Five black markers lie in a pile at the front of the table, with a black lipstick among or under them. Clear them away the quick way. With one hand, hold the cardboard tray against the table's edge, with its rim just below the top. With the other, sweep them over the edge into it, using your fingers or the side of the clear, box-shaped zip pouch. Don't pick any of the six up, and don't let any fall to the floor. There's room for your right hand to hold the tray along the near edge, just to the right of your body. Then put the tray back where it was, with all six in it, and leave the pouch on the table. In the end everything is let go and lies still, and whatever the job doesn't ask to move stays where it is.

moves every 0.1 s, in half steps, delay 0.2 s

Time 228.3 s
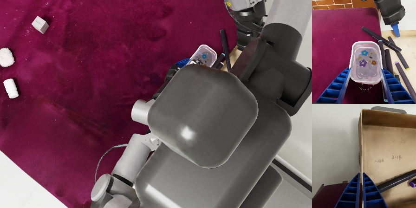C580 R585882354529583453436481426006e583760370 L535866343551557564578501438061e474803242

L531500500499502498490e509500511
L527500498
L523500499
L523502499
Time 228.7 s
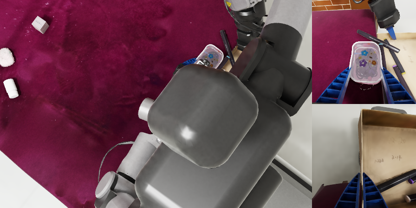C580 R585882354529583453436481426006e583760370 L541866343551557564578500437061e477804243

L518500500
L504490502
L490480503e478494505
L487474506e471492506
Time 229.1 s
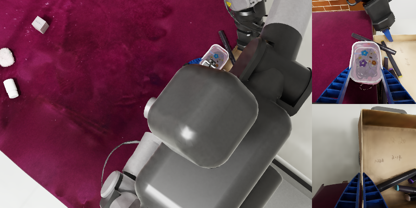C580 R585882354529583453436481426006e583760370 L544865343551558563578500437061e479804243

L485476504
L488476505
L485476507
L491484505
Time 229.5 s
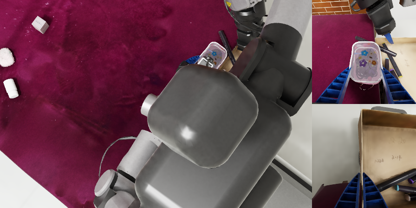C580 R585882354529583453436481426006e583760370 L541860345551558564578500437061e476803244

L496494501
hold
hold
L492502499e496498501
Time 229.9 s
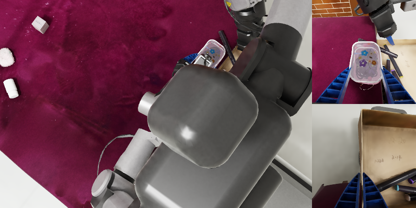C580 R585882354529583453436481426006e583760370 L540858345551557564578500437061e474802244

L471508503498500501490e490498501
L444514511497500503490e486496502
L419516516495498504490e480494501
L406510519e477492501
L405502520e476490499
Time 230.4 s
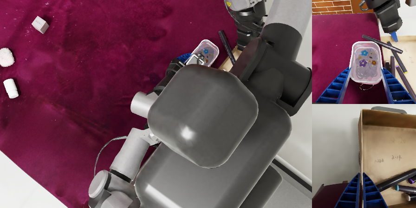C580 R585882354529583453436481426006e583760370 L530861347551559562577500437061e471801244

L407496520500496497490e476490499
L416488518e479492500
L433488514503498497490e483492499
L459490511e489496499
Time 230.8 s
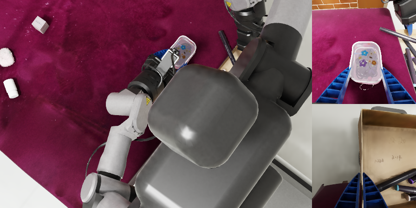C580 R585882354529583453436481426006e583760370 L513860350551559563578499437061e467800244

L483498504e496498498
hold
hold
hold
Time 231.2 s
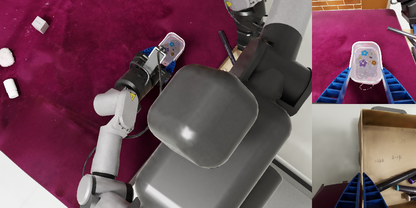C580 R585882354529583453436481426006e583760370 L508858351551558564578500438061e465799244

hold
R518502519
R534502534
R530502530
R524500522
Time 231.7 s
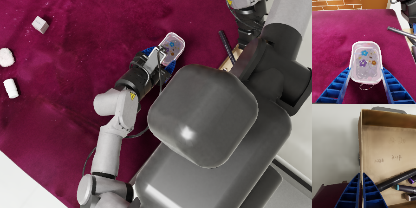C580 R588882358529583453436480426006e583761370 L508858352551558564578500438061e465799244

R522498520
R525498523
R519498516
R500500500
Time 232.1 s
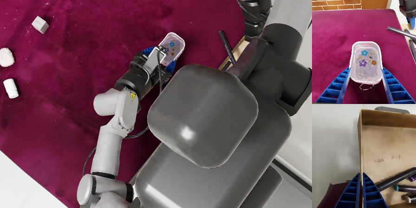C580 R592882363529583453436481426006e584762369 L508858352551558564578500438061e465799244

R500500500
R490502488
R493502488
R494500490
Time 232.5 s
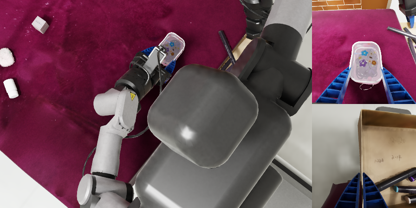C580 R593882364530583454435482426006e584762369 L508858352551558564578500438061e465799244

R495500491
R496500493
R499500490497498503495
R503498487
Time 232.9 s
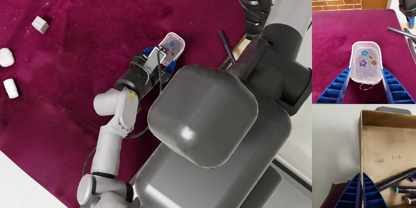C580 R592882363529584454436481426006e584762369 L508858352551558564578500438061e465799244

R505492488
R507484489
R508482491
R509482492
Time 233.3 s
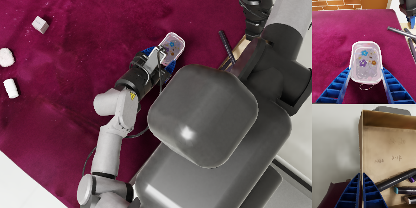C580 R591881362528584453436480425006e585760369 L508858352551558564578500438061e465799244

R509488492
R510494494
R509498492
R509498492
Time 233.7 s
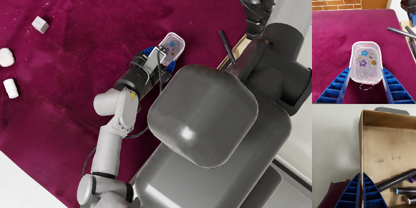C580 R591879362528584453436480425006e586758370 L508858352551558564578500438061e465799244

R509498492
R509498492
R510498494
R509498495
R506500498
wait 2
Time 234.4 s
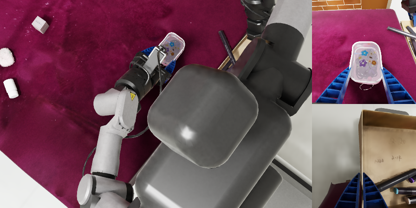C580 R592878362529583453436480426006e586758370 L508858352551558564578500438061e465799244

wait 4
R496498495
R494496492
R491494492
R495496497
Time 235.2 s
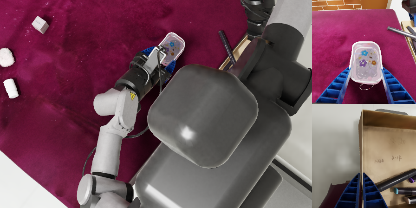C580 R592878360529583452436479426006e586757370 L508858352551558564578500438061e465799244

R494492500
R494488500
R496492501
R497498503
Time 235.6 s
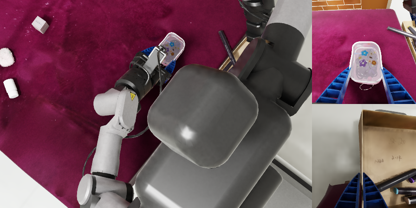C580 R591877359529583452436480426006e586756370 L508858352551558564578500438061e465799244

R498500504
R498500504
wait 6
R497496497
R495492494
R488492486
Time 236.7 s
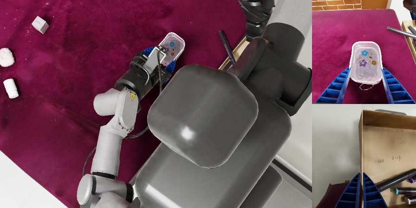C580 R591876359529583453436480426006e586755371 L508858352551558564578500438061e465799244

R486496480500500497495
R490498485
R490500488
R491500489
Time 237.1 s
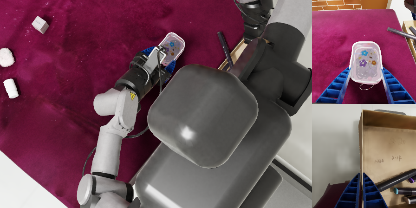C580 R589875357530583453436481426006e586754371 L508858352551558564578500438061e465799244

R491500486
R494500490
R494500490
R492500491
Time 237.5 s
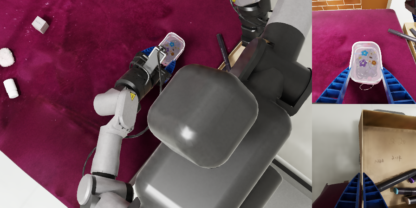C580 R587875355530583453436481426006e586753371 L508858352551558564578500438061e465799244

R494500490
R495500491
R498500494
hold
